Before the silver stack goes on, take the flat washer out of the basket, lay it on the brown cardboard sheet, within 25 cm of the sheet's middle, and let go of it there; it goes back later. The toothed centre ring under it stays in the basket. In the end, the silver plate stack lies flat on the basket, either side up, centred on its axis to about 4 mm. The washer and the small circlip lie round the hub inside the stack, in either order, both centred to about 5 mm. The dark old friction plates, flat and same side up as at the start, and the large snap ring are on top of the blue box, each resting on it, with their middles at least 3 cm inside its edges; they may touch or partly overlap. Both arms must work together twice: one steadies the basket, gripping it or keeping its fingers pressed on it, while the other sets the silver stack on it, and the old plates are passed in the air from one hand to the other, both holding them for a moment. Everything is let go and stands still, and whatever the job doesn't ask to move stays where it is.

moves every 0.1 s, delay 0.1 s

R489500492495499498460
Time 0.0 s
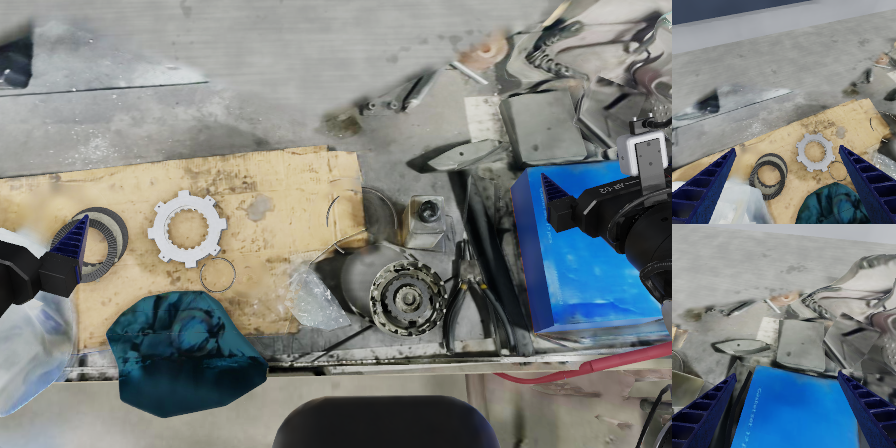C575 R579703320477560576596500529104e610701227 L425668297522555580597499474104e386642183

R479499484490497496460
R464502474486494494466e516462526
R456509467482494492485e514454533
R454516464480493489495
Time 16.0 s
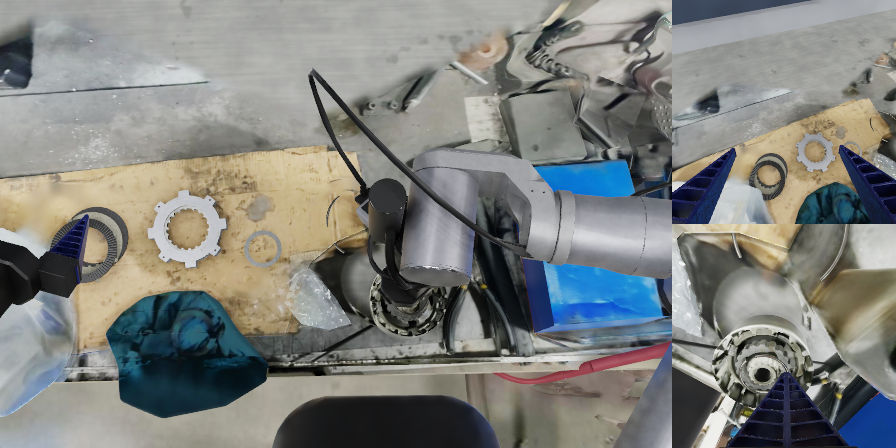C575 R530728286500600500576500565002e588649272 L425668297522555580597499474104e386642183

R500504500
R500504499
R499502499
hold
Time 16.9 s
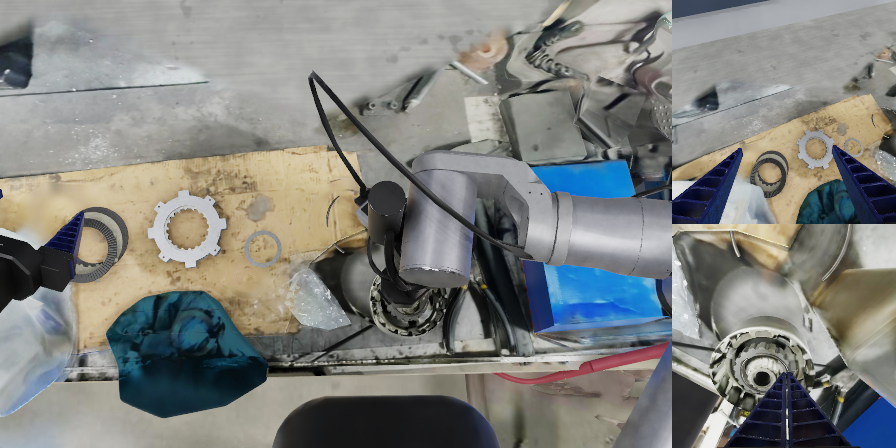C575 R530729286500600500576500565007e588649272 L424670298522560577596500472081e385641188

R500486500 L486548520476505508472
R486476503507502506536 L485554520474505509484
R473470503514504512536 L485553519475505510495
R464467510518504516523 L484554516475505511500
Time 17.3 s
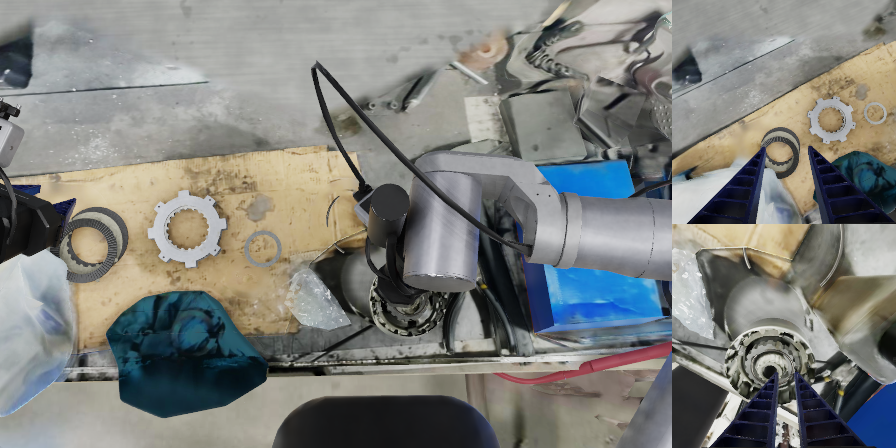C575 R526723286495600506578500563028e589646271 L420689306518584551593503463044e384635213

R462466519520504516505 L483555514475505511500
R461467527520504516500 L481555511476505512500
R461469530520504516500 L480555508476505513500
R469478531519504514500e497507503 L480548501479504512500
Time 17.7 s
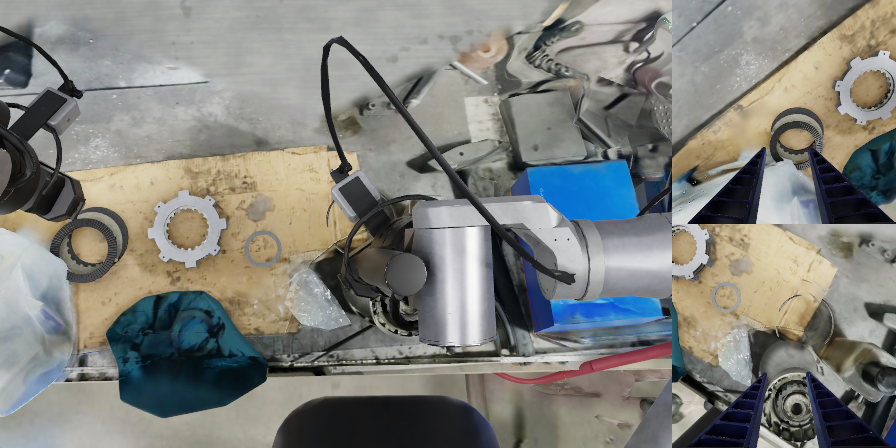C575 R511710296475590535582501557042e590642269 L414712312503598517588505453044e391637240

R475486530517503511500e496514505 L480542497482503511500
R486497522511503508500 L484529494487502509500
R494503516507502505500 L490519492491501506500
R499505508503501502500 L493508495496500503500
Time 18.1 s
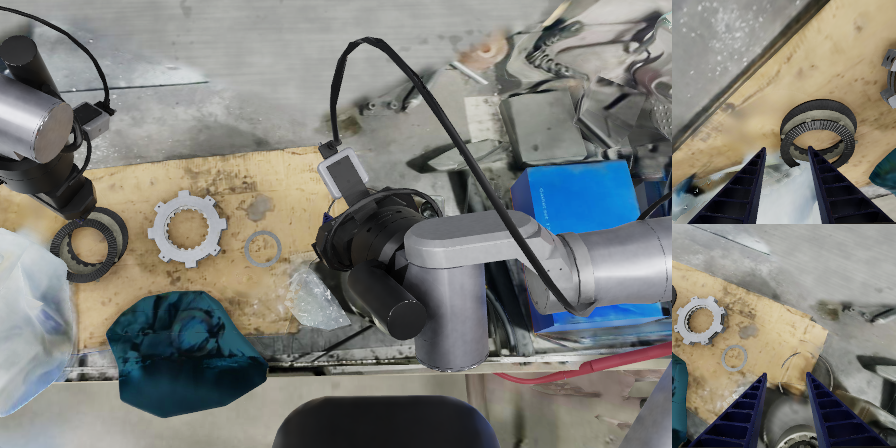C575 R502704308465575556585500553042e590645271 L408727311489599495585507447044e400644256

R500503502 L497504498
hold
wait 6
L499502499500499499500
L498504498
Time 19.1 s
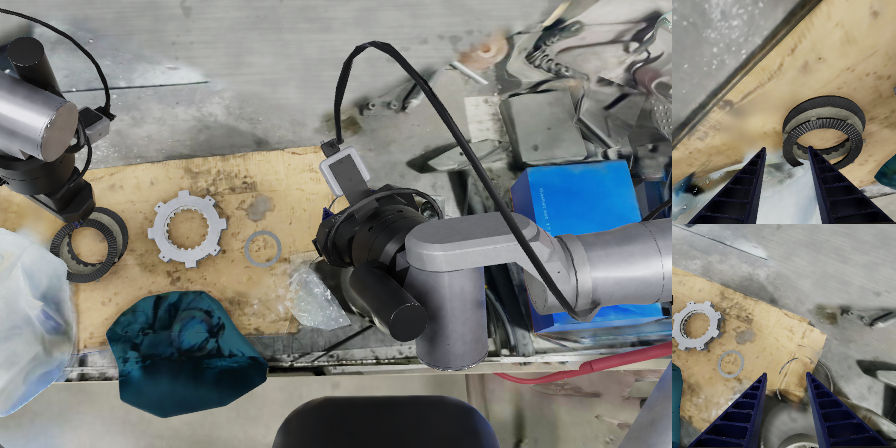C575 R502706309465574557585500553042e590647271 L406728310487599493585507447044e401645257

L498505498500498499500
L499504499
L500504500499499499500
L499505500499498498500
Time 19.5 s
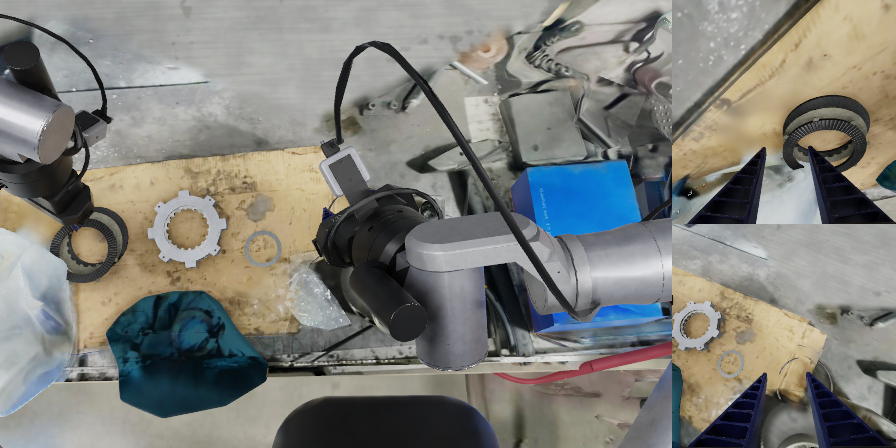C575 R502706309465574557585500553042e590647271 L406730310488599492586506449044e401645257

L499506499
L499504499
L500504499
L500505500
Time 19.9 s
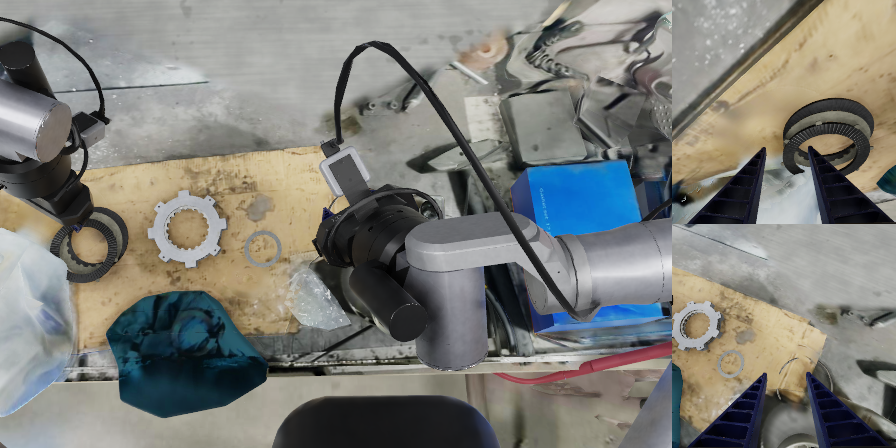C575 R502706309465574557585500553042e590647271 L405732309490599491587505450044e401647257

L500506500
L501504500
L500505500
L500506500
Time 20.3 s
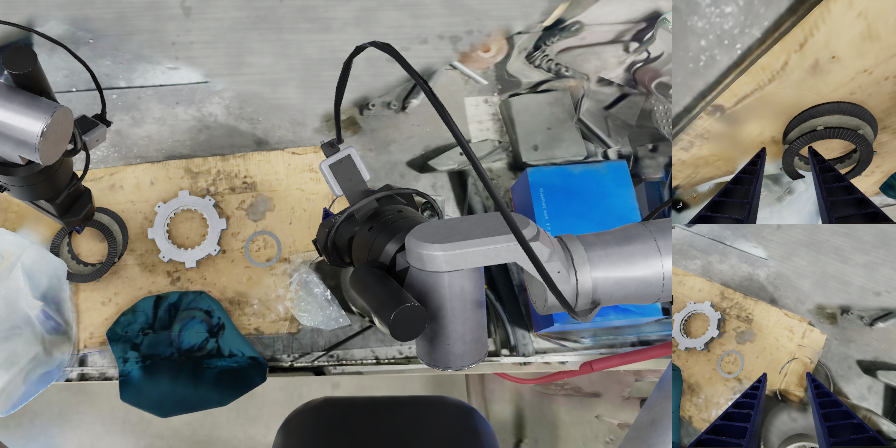C575 R502706309465574557585500553042e590647271 L405734309490599491587505450044e401647257

L501504500
L501502500
L501503500
L500504500
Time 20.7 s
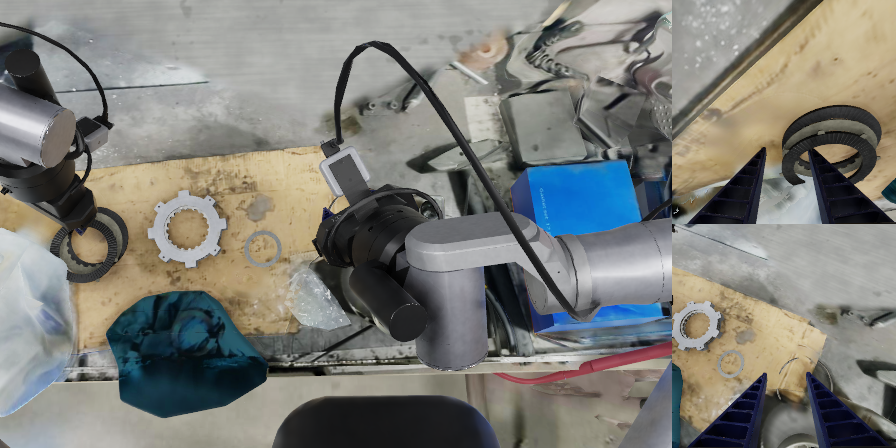C575 R502706309465574557585500553042e590647271 L405735309490599491587505450044e401648257

L501504500
L500500500
hold
L500499500
L500498500
hold
L501499500500500500460
L501499500500500500460
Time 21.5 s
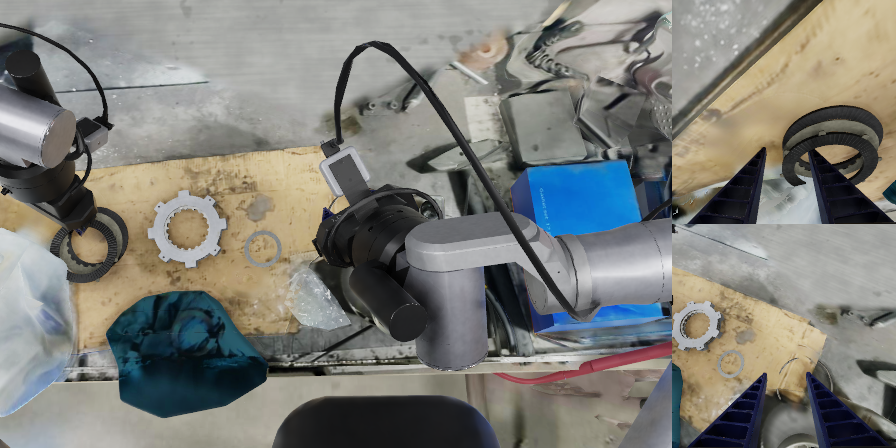C575 R502706309465574557585500553042e590647271 L405736309490599491587505450036e401648257

L500499500500500500472
L500499501500500500489
L501499501500500500489
L501499500500500500489
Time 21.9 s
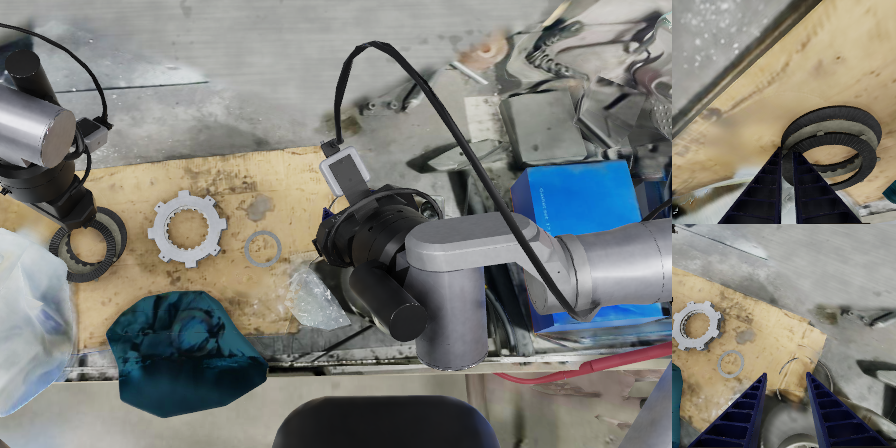C575 R502706309465574557585500553042e590647271 L405735309489599491587505450012e401648257

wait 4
L502495501
L503491502
L506486503
L507483504
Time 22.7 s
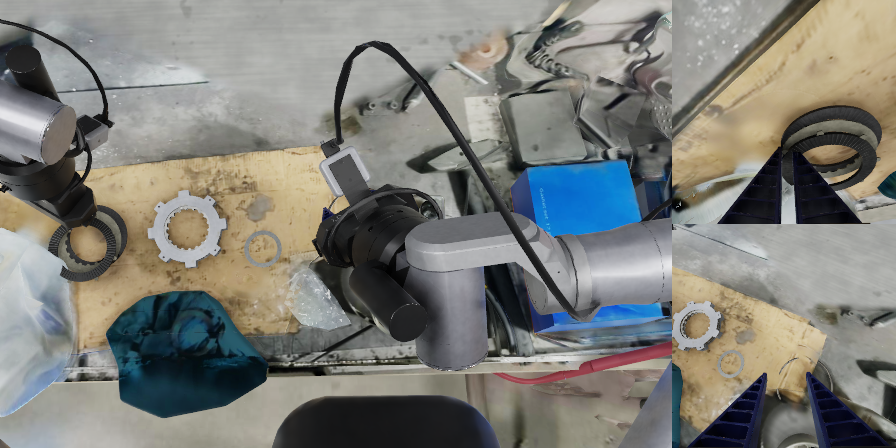C575 R502706309465574557585500553042e590647271 L406733309489599491587505450012e401647258

L518476505501491500490
L528471504500482500490
L543474503499479499490
L550480501499476499490
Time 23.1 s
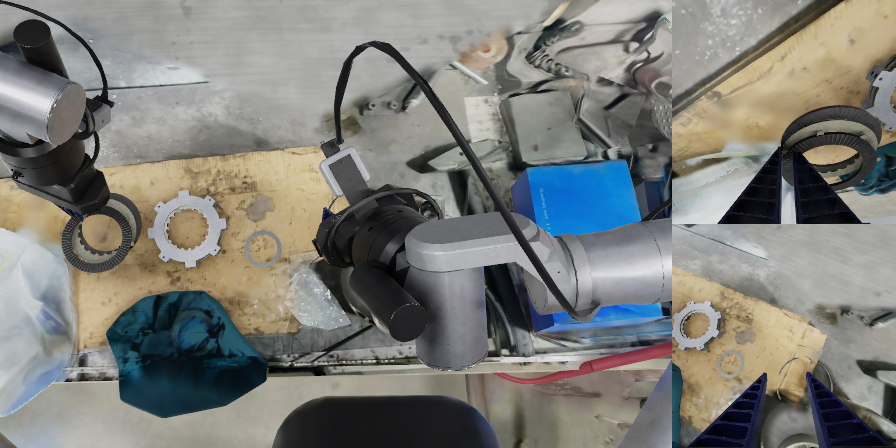C575 R502706309465574557585500553042e590647271 L415723309491599488594505467012e405644260

L555486499499476499490
L554489497499476500490
L556493496498476499490
L556495496498476499490
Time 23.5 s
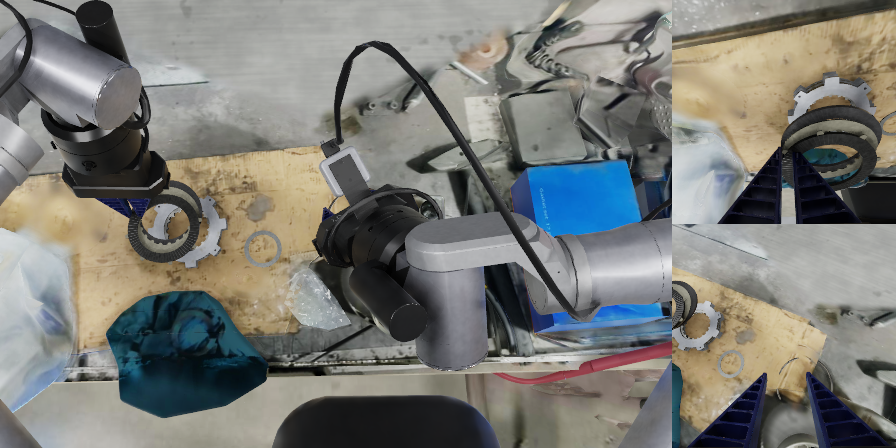C575 R502706309465574557585500553042e590647271 L437718307497599483600504505012e412641264

L556496496499475499490e518490508
L557496496500476498490e518489507
L553497496499476499490
L554498496499476499490
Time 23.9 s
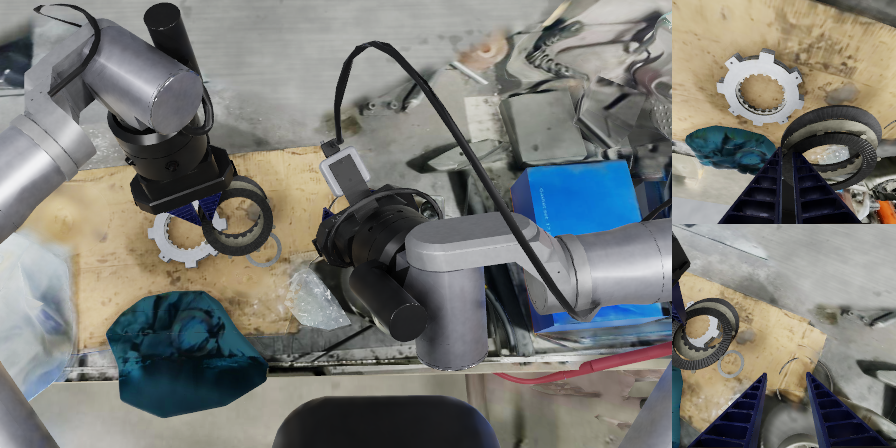C575 R502706309465574557585500553042e590647271 L460716305506598482590503543012e419638267

L550498497500479499490
L545497497500482498490
L532497499500487498490
L521496500500491499490
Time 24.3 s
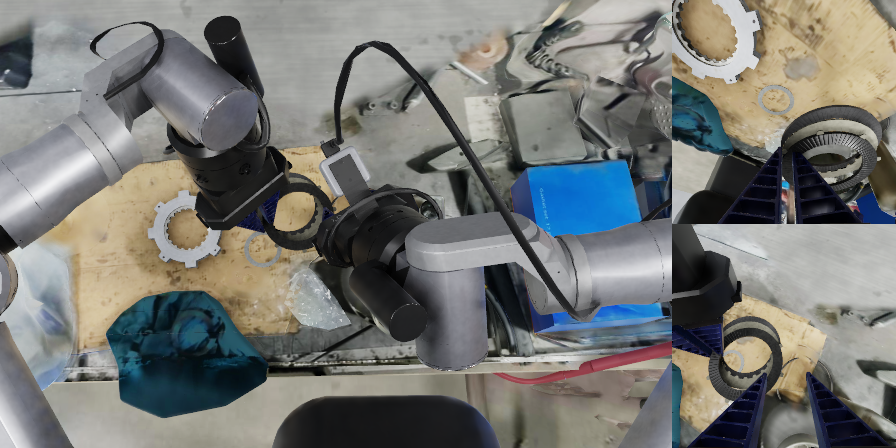C575 R502706309465574557585500553042e590647271 L479715303513598483573502568012e425637269

L510497501500496500490
L504499500
hold
hold
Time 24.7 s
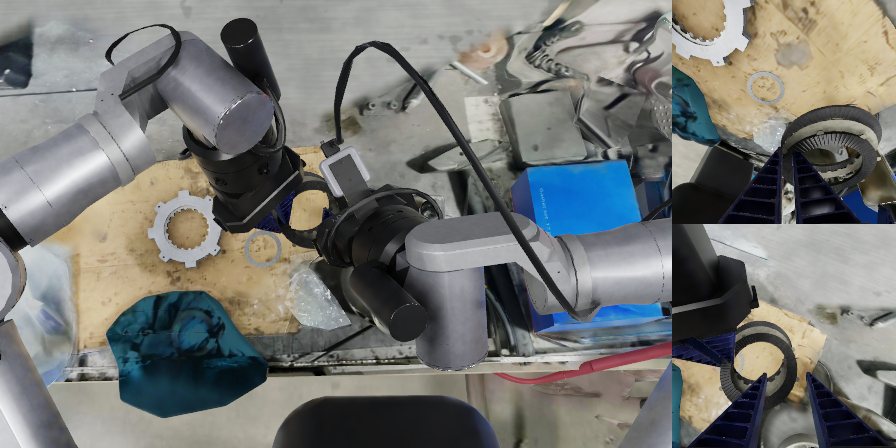C575 R502706309465574557585500553042e590647271 L483715302514598484570502572012e427636270

hold
R499504503
R497509506499501501500
R495516511
R493519515499501501500
R494518513
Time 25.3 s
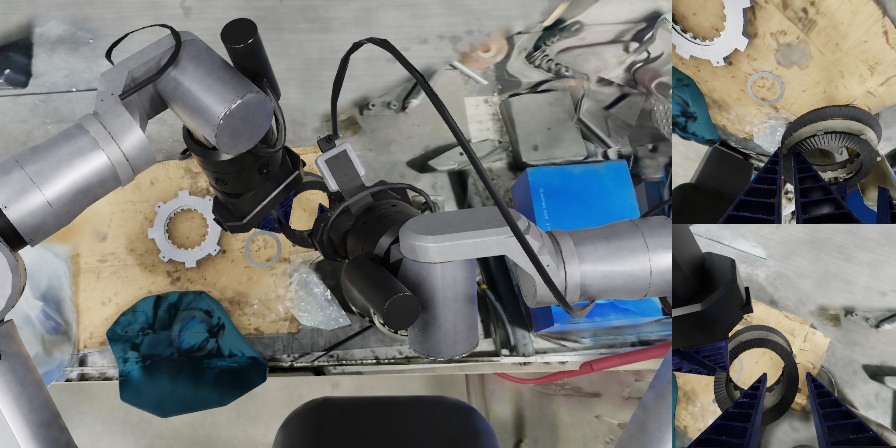C575 R500710312464574557585502552042e589650272 L483715302514598484570502572012e427636270

R495515511
R496510508
R498507506
R499503503500500500460
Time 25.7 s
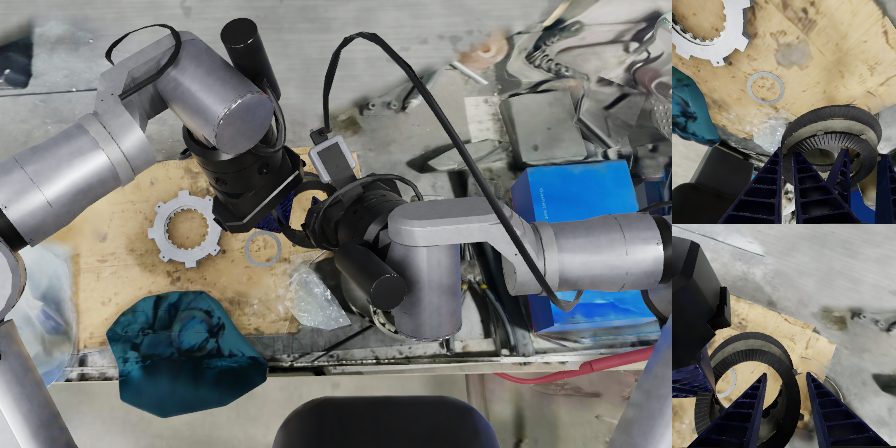C575 R498715316464574557586502552042e587653273 L483715302514598484570502572012e427636270

R500501501500500500460
R500500501500500500473
R500500501500500500488
R500500501500500500488
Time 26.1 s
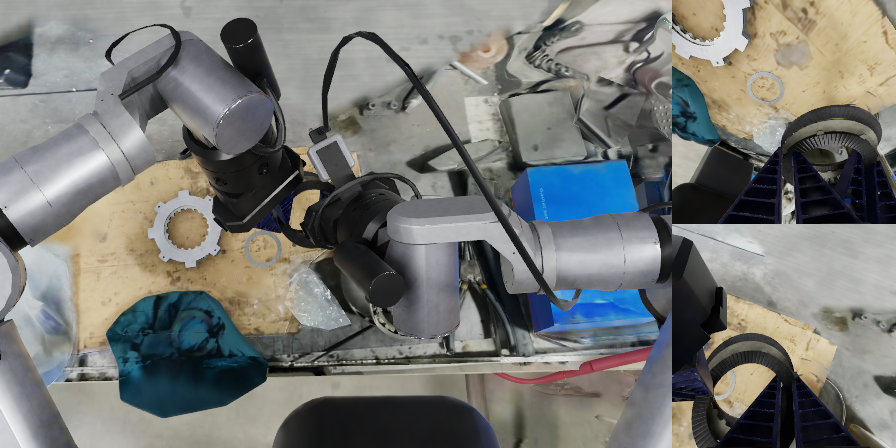C575 R498716316464574556585502552013e586654273 L483715303514598484570502572012e427636270

R500500501500500500488
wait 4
L500500500500500500525
L500500500500500500525
L500500500500500500520
hold
hold
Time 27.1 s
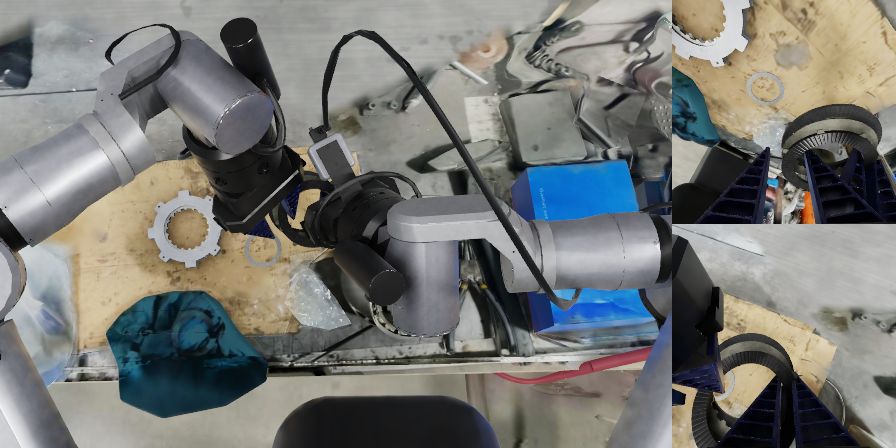C575 R498716317464574556585502552013e586654273 L483714303514598484570502572036e427636270

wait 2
L499494501
L498487502
L497480504
L496477505
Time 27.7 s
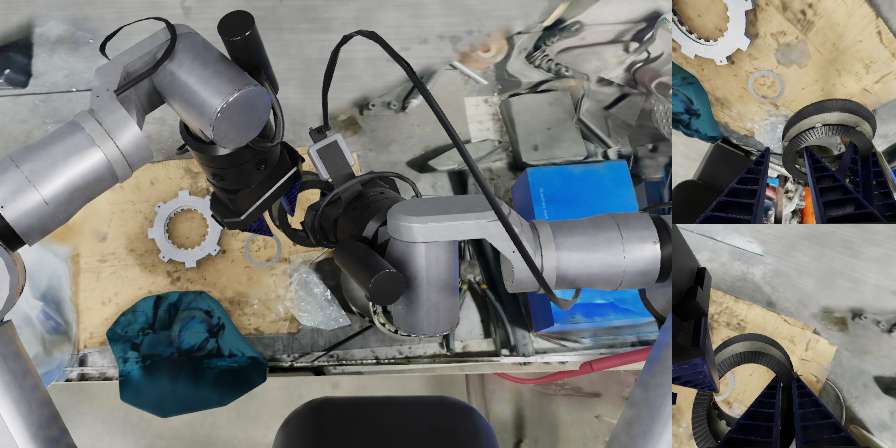C575 R498716317464574556585502552013e587654273 L483711303514598484570502572036e427635269

R512492498 L483479505501493498540
R525485496 L469483505501487497540
R539473494 L456491503501484496540
R547467489 L452497501502483496534
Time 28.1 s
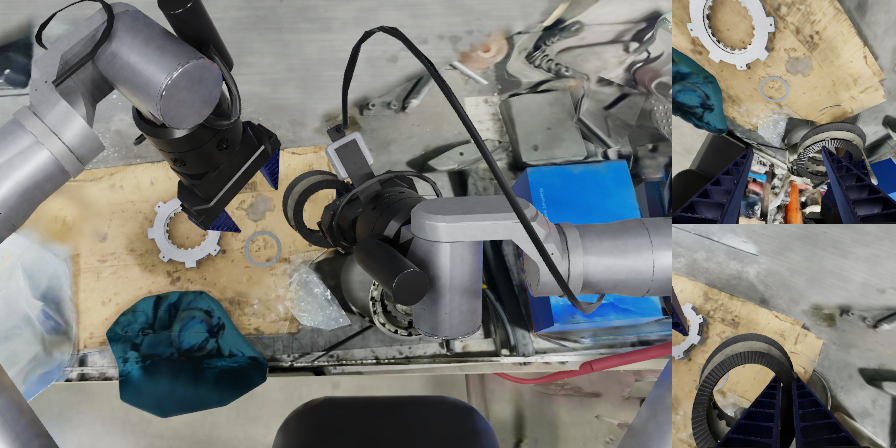C575 R506712315464575556585502552013e593650269 L474703305519597487561498579076e419632264

R552465490 L447503500502482496522
R551466489e544482454 L448506500502482497509
R553468489501501500490e540484448 L454511500501484497500
R553469489 L461513499501486497500
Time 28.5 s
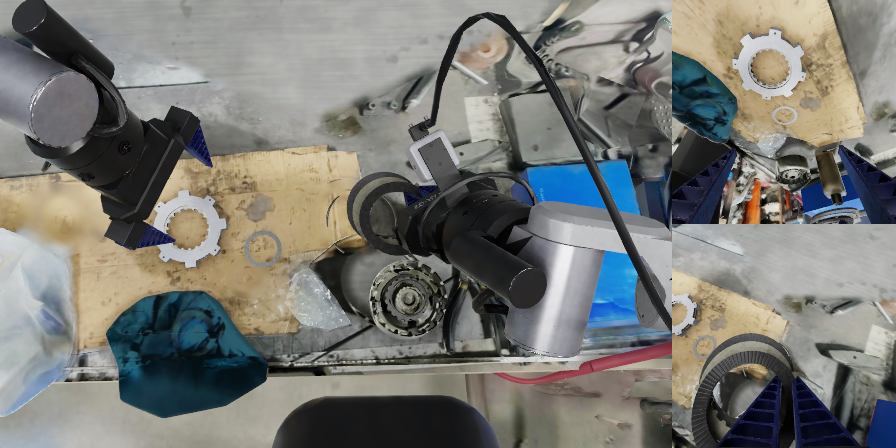C575 R527698310464575556585502552013e611641250 L453702307527596497538492592103e403632253

R555471489 L474515498501490499500
R556473489 L485515498500493500500
R558477489 L496510498499497499500
R560479490501502500490 L497505499
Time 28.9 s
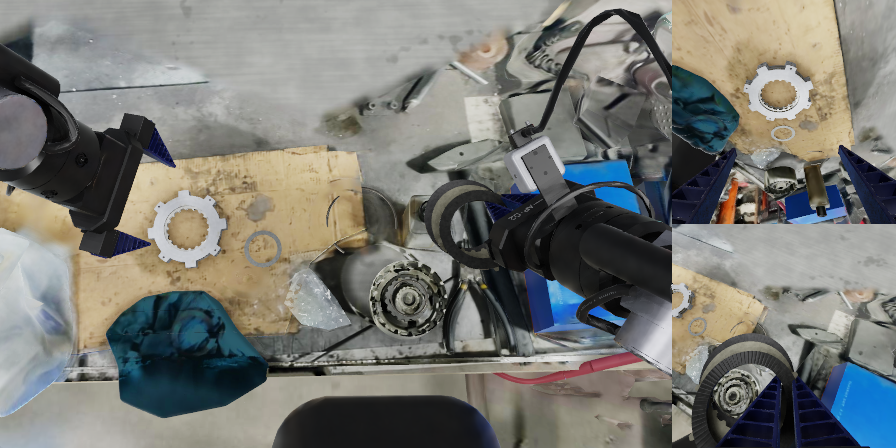C575 R549687303464575556585502553013e621633223 L445707308530595502526490596103e397634247

R562486490 L499502499
R563492489 L499502499
R562505489500503500490 L499502499
R561516489e492498467 L499502499
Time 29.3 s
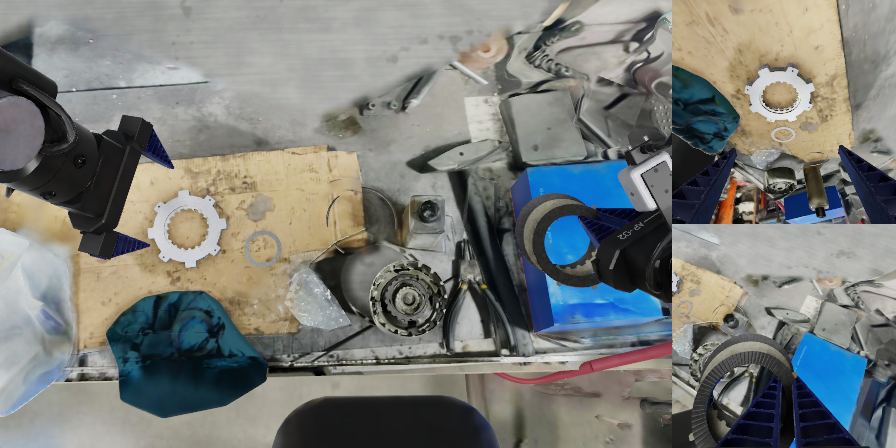C575 R574683297465575556585500553013e619627198 L444707308530595502526490596103e397634247

R548534490e494499479 L499502499
R540548492499503500490
R523553493
R513550496
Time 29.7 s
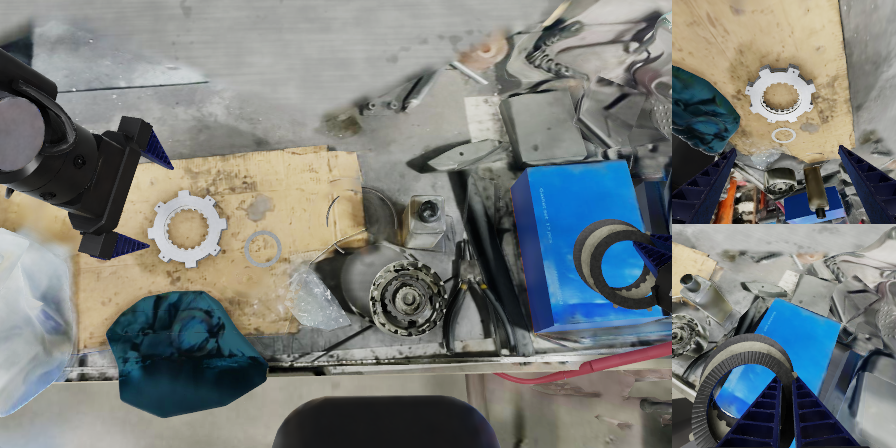C575 R592697293466575557585499552013e617628190 L444708307530595502525490596103e396634247

R504537497
R501526497
R500512499
R500504499
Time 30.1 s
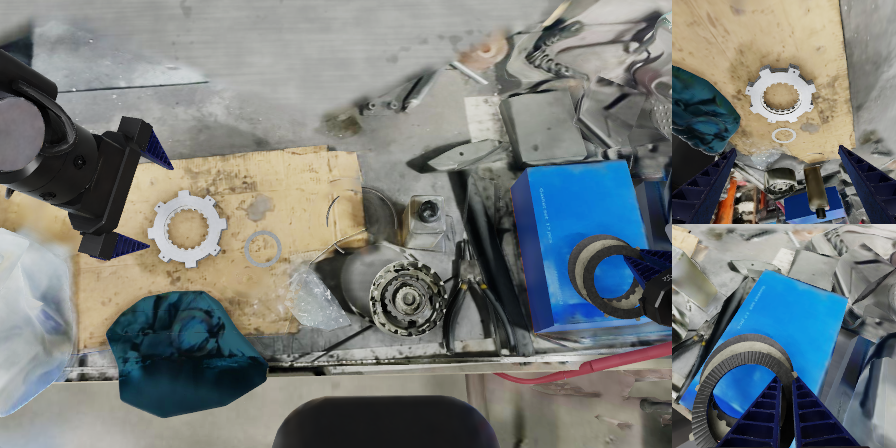C575 R594710292466575557586500551013e619629193 L444708307530595502525490596103e396634247

hold
hold
R500502501
R500504501500500502490
R500505501
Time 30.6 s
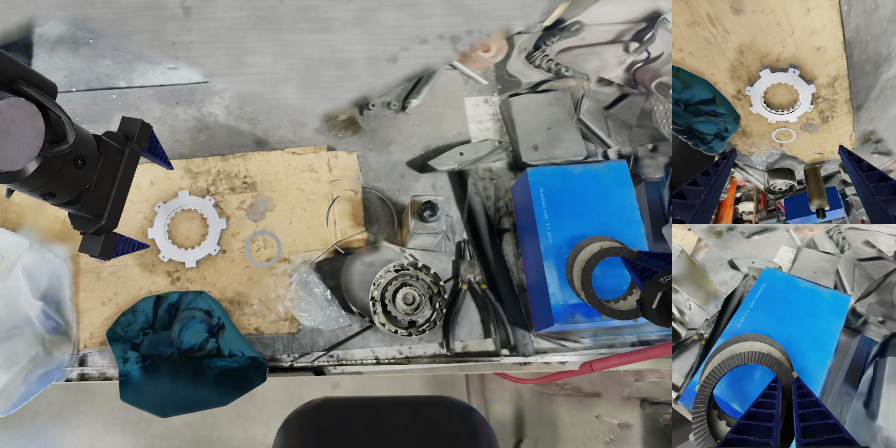C575 R594712292465575557586501552013e619629193 L444708307530595502525490596103e396634247

R501505501
R500505501
R501505501500499501490
R500505501
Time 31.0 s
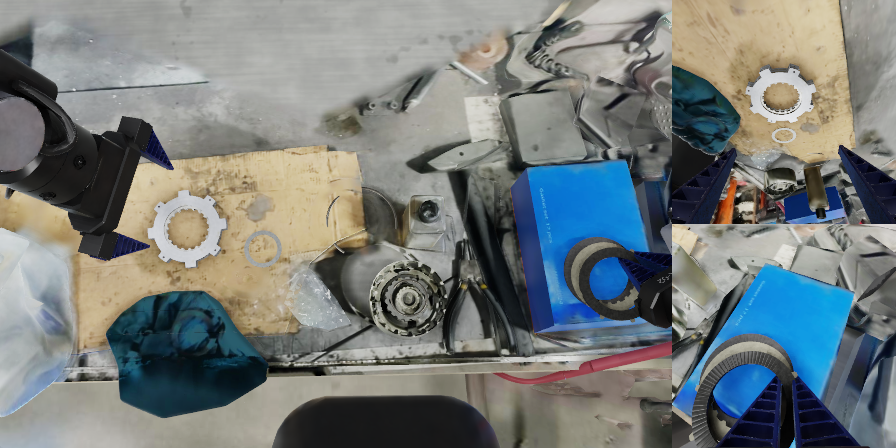C575 R594713292464574557585501552013e620630194 L444708307530595502525490596103e396634247

R501505501
R500505501
R501503500
R501503500
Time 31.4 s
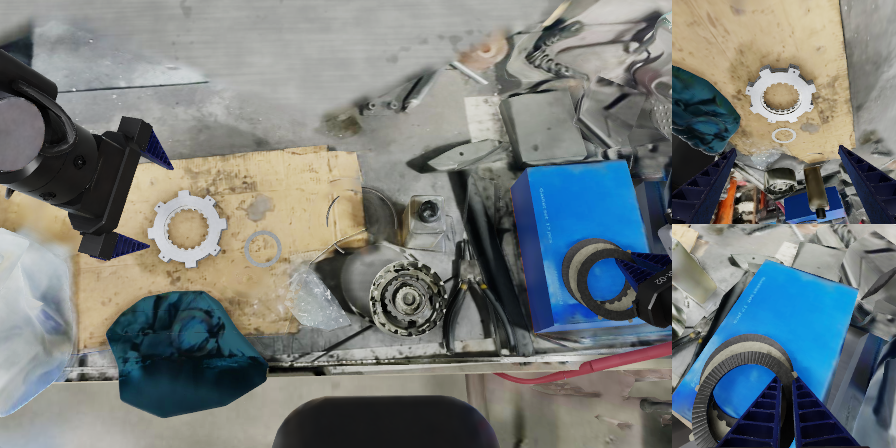C575 R594715293463574556585502553013e620631195 L444708307530595502525490596103e396634247

R501504500
R500504500
R500504500
R500500500
